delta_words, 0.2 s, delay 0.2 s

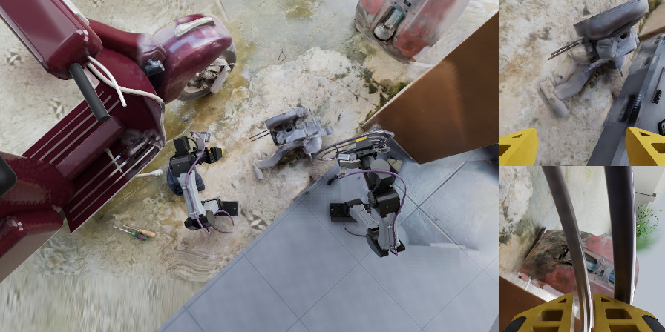R 292 1079 249, -16 35 92, -26 -92 31, 8. L -287 1253 262, 56 73 40, 83 -52 -20, 55. Camera 1558, -11 98 15, 99 11 0

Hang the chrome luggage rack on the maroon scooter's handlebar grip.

R left 61 up 8 near 23 tipnear 1 ccw 17 tipright 2 close 8 L right 47 up 8 near 17 cw 7 tipright 16 close 1
